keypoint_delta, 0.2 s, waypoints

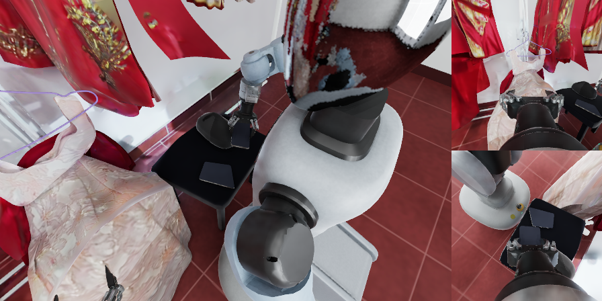R 55 755 612, -13 96 -24, -99 -12 9, 75. L -321 585 77, -53 26 81, 84 1 55, 104. Camera 1297, -1 81 59, 100 1 0

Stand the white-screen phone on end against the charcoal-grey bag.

R499488501445496503528496483 L500499501499500499499500499
